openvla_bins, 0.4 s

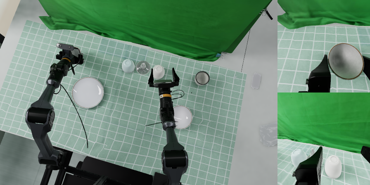R 121 -108 1185, -4 -93 36, 100 -4 2, 99. L -351 -211 1294, 11 -47 87, 98 18 -3, 72. Camera 1299, 0 -19 -98

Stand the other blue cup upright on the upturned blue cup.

208 151 140 75 130 164 255 203 146 101 117 134 164 81
